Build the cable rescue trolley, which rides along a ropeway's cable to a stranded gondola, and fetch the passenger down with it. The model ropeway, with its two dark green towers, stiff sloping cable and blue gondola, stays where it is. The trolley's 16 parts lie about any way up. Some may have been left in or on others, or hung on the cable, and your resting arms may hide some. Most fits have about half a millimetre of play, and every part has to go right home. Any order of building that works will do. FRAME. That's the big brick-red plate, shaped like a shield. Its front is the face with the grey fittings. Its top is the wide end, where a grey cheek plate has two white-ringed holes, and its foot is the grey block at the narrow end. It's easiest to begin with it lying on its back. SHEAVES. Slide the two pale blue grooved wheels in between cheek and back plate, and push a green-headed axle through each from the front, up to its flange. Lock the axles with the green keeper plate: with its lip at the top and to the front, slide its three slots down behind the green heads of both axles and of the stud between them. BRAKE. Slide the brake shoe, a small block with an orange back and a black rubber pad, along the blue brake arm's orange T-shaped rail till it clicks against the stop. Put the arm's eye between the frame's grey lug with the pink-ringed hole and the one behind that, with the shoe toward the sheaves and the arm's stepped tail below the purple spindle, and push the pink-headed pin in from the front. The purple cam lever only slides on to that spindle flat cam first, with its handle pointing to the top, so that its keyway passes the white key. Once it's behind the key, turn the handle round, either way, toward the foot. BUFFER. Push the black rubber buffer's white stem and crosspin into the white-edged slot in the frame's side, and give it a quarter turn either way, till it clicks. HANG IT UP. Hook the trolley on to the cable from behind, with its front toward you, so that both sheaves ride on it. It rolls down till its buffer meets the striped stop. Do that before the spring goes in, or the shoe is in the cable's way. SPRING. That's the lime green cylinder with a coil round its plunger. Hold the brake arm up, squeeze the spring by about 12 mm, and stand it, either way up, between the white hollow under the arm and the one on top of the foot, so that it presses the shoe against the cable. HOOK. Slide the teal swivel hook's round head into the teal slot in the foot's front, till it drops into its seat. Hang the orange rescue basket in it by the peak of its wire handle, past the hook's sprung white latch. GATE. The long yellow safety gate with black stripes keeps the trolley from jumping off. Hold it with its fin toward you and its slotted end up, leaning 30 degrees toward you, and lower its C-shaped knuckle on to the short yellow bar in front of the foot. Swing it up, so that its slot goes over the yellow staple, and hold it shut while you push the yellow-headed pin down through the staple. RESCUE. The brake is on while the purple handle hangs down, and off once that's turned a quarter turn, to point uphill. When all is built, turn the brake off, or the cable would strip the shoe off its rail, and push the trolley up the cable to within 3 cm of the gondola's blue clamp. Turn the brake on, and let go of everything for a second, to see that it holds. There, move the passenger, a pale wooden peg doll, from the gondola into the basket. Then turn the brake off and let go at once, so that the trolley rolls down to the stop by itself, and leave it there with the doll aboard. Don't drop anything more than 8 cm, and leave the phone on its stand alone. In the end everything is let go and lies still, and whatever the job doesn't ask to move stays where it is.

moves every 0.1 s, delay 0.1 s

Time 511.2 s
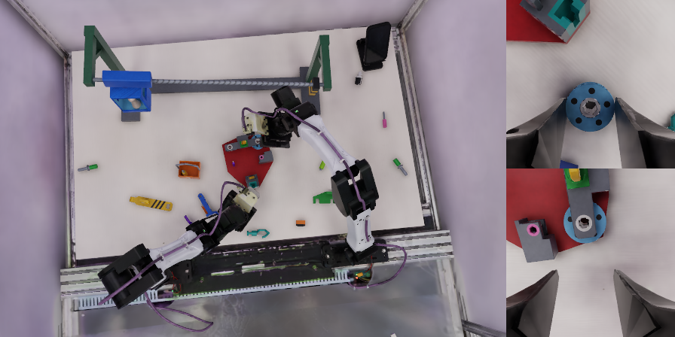C579 R512833337450587496492501600057 L490844283546570555577498437045

L500500499
L499501499
L499500499
L499501499
R496496495499505502500 L499486500
R492492490498510504500 L498471501499501501490
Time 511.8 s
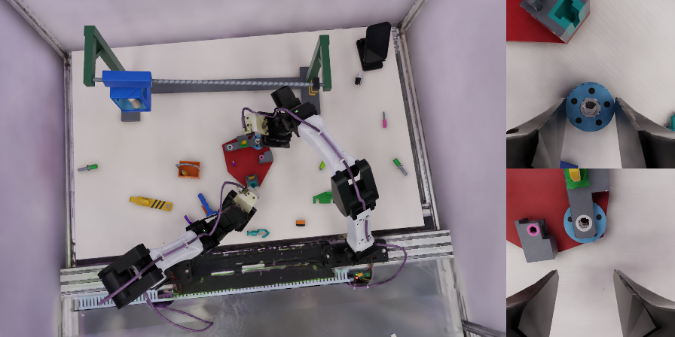C579 R512833337450587496493501600057 L490844283546570555577498437045

R489489486497513506500 L498459502
R490479484498517509500 L498454516500507501490
R492467486501520512500 L495458528500513502490
R503462488501523514500 L487473535499519506490
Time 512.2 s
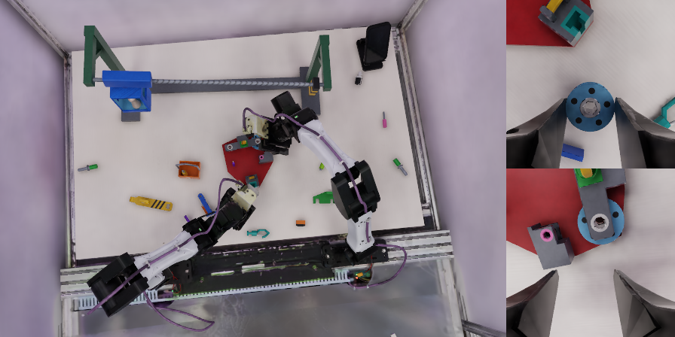C579 R513835331450586496506508599057 L488835285546570554577498436045

R512462490501524515500 L486482536498525508490
R510469496501518513500 L495489523498524506490
R514473498501518513500 L496492523498523505490
R515475496501517513500 L493492524498522504490
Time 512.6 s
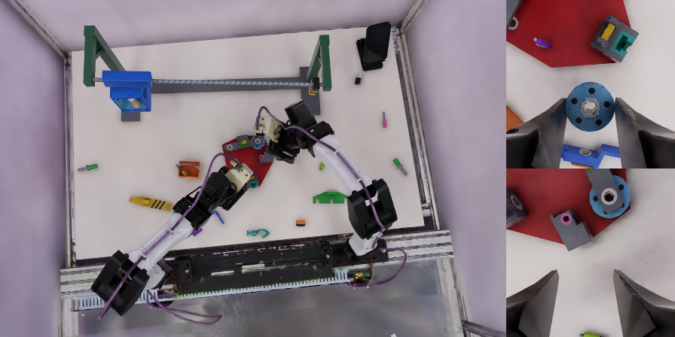C579 R518828327444582508528510595057 L481831298548575545566502425045

R515478492500515512500 L493489526499519502490
R516474494501515512500 L488487533500515501490
R514472497502514513500 L487489530500514500490
R516476494501514512500 L485490533500512500490
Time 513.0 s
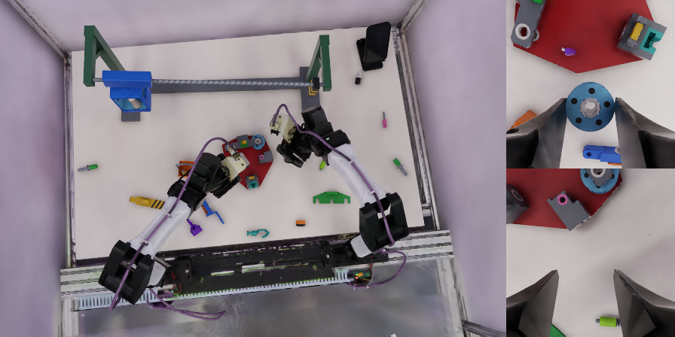C579 R525825324441580514542515590057 L476830307550578539558503419045

R518477492500514512500 L481491536500510500490
R518477492500514512500 L481491536500510499490
R518477492501514512500 L482491536500510499490
R510481495501510510500 L490491524500509498490
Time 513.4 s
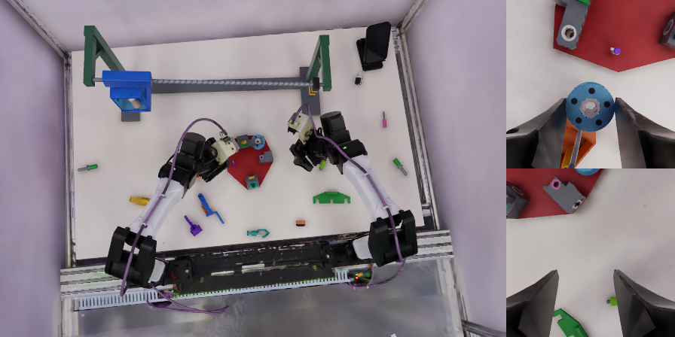C579 R534821320439576523557521580057 L467829320550579536554504416045

R514479493501512511500 L495496520500508498490
R520478490500515512500 L499500518500508498490
R529477485499519513500 L506506517500506497490
R534473485499522513500 L512511514500505497490
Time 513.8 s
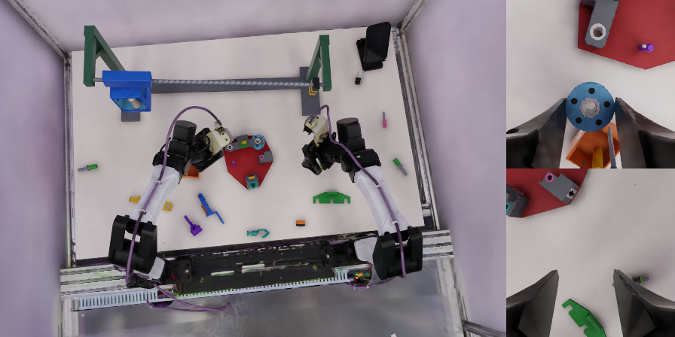C579 R541818318439573531566526571057 L464831325551579533550504414045

R532473483498521514500 L516511508501504497490
R531477480496521514500 L518507509503504496490
R518485483496513511500 L516502508503503496490
R515487483496511510500 L516503506502503496490
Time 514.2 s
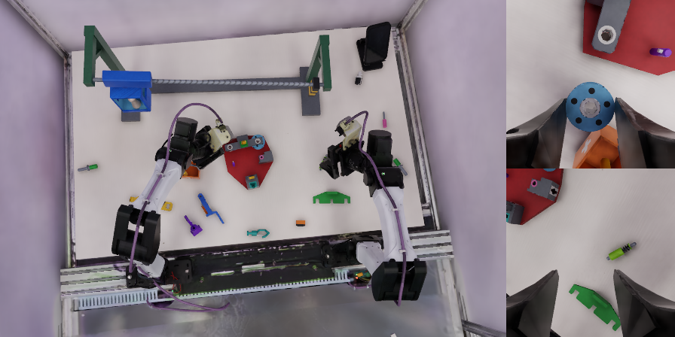C579 R554811315442567546579533551057 L465835327551580532549503413045

R512488485497509510500 L515505504501502497490
R516488485497511510500 L515507503501502497490
R511490488499508508500 L513505501500502497490
R505491489499505507500 L512504501500501497490
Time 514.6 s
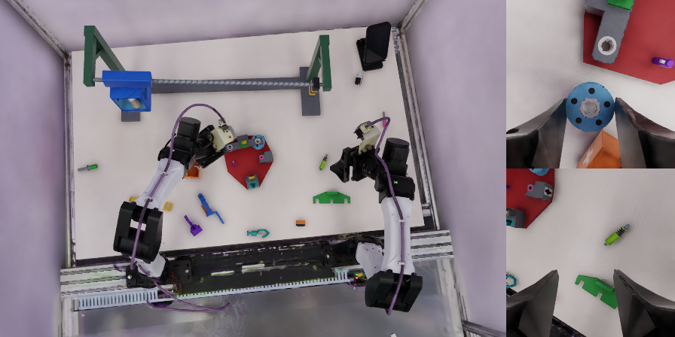C579 R562807311446565553584540537057 L467838328552579532548504412045

R503493490499504507500 L511503502500501497490
R504493491499504506500 L511503502500501497490
R505492493500504506500 L511504501
R503492493501503505500 L510504501
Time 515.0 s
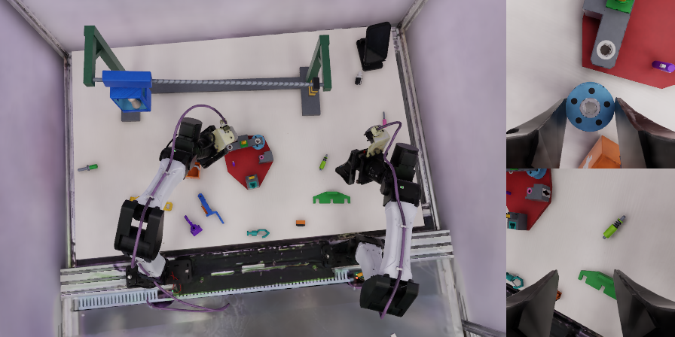C579 R564806309447565554585543531057 L468838329552579533548505412045

R502491494501502505500 L510503501
R502491495502502505500 L510503501
R502490495502502505500 L510503500
R500490497503501504500 L510503500
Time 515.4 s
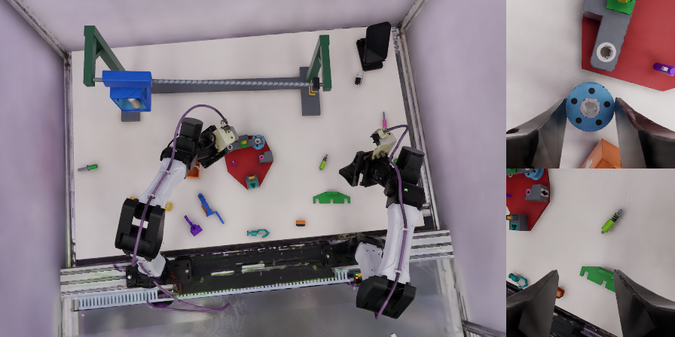C579 R567806307448565556585546525057 L468839329552579533547505412045

R498491498504499503500 L509502500
R495491500504498503500 L509501500
R495491500504498503500 L508500500
R496492501504498502500 L508500500
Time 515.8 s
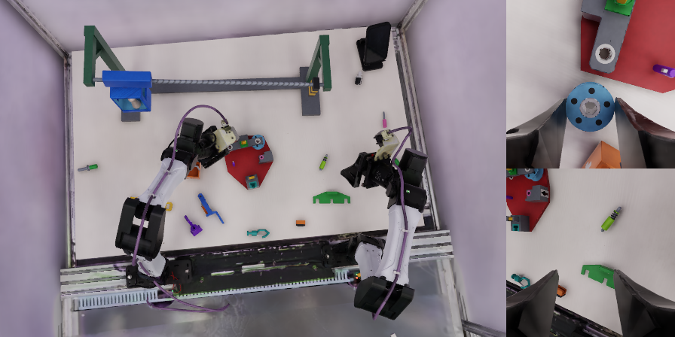C579 R567806307448565556585547523057 L469840329553579533547505412045

R496492501504498502500 L507500500
R497493501504498502500 L506500501
R498494501503499501500 L504498501
R499496502 L503497502
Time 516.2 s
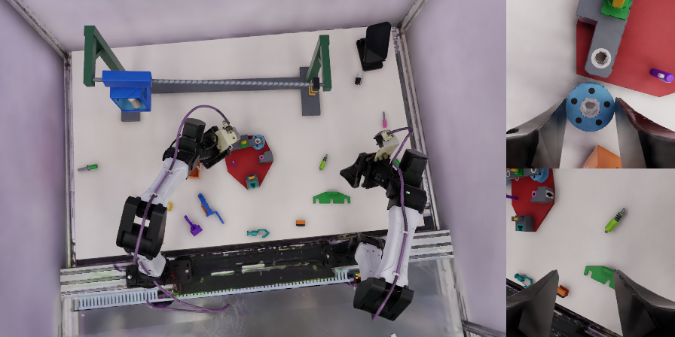C579 R566804307446562557584549525057 L470841328553579532548503412045

R500498502 L502496502
R500499502 L502497502
R501499502 L501497502
R501499502 L501497502
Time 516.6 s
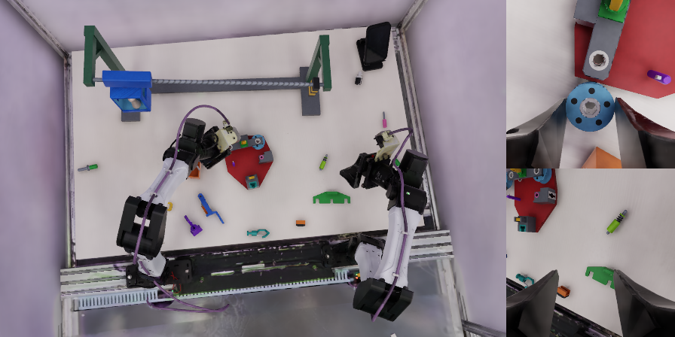C579 R566804307446562557583549526057 L470841328554578531547502412045

R501499502 L500497502
R501499502 L500497502
L500497502
L500497502
L500498502
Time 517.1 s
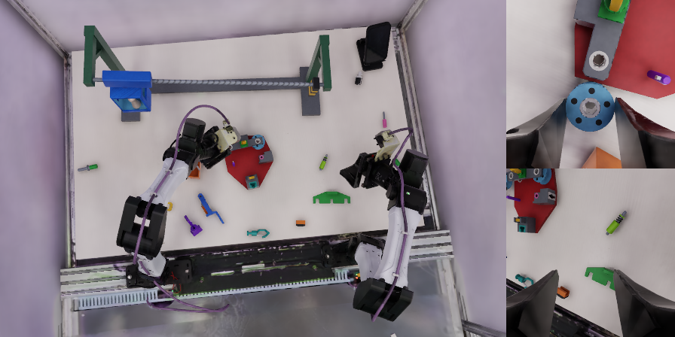C579 R566804307446562557583548526057 L470840329554578531547503412045

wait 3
L500501501
L500503501
L500506502500500501490
L500508503
L500508502
L500506501
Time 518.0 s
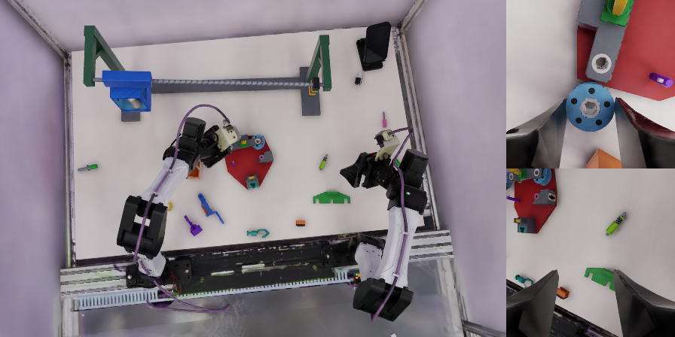C579 R566803307446562558584548526057 L471841329554578532547503412045

L500504501
L500503501
L503503501501500500490
L506503502501500498490
L506503502
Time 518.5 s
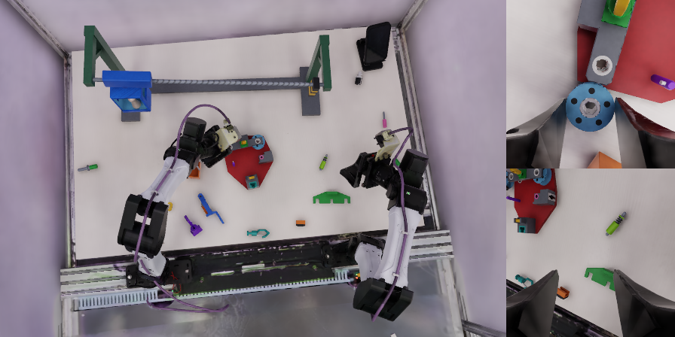C579 R566803307446562558584548526057 L471841330555578532547503412045

L506503501500499495490
L507502501501499492490
L506502500500499493490
L504503498500500494490
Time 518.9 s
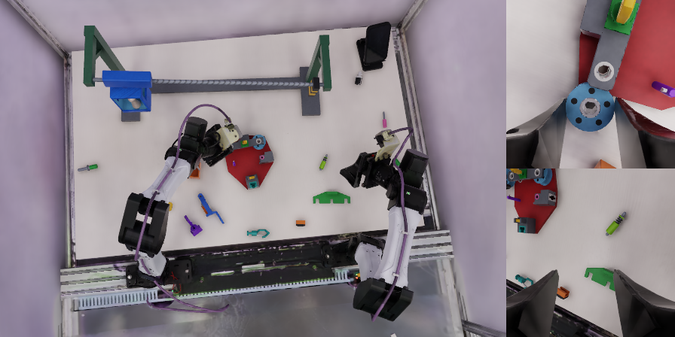C579 R566803307446562558584548526057 L473841331557575533547504412045

L501503497499500496490
L500504496499500497490
L499505495
L499505495
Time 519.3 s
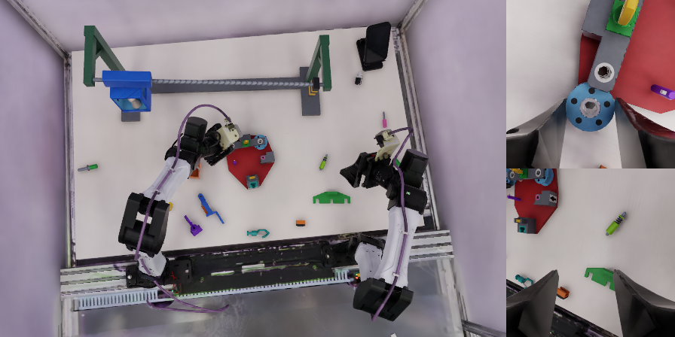C579 R566803307446562558584548526057 L474841331558574534547504412045

L499504495
L500503496
L499501498
L498501499
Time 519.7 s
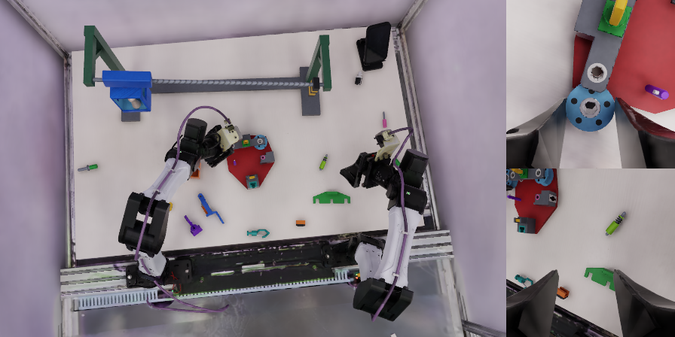C579 R567804307446562558584548526057 L475842330560573533546502411045

L497501499
L497501499
L497501500
L498501500
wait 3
L502500502501501499508
L505500504502503497500
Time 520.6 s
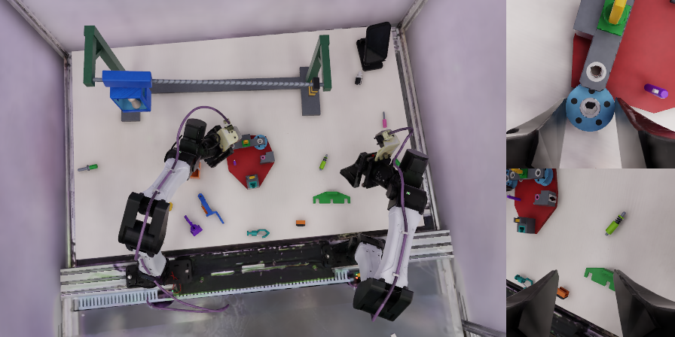C579 R567804307447562558584548526057 L474842330561572533547501412045

L509500505503504496500
L513500506503505494500
L516500506503505495500
L517500505502504496500
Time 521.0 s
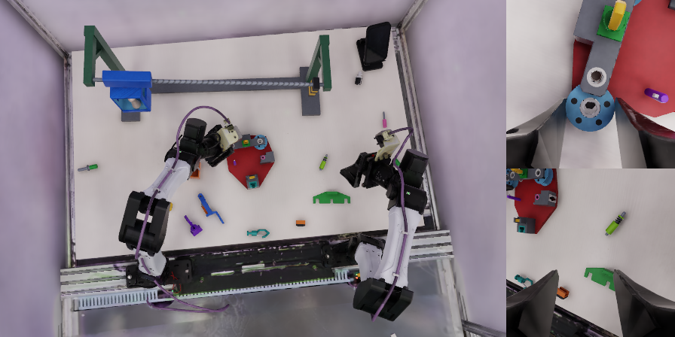C579 R567804307447562558584548526057 L476842331563570533545501411046

L516499504502503498500
L513499504
L514499505
L515499505
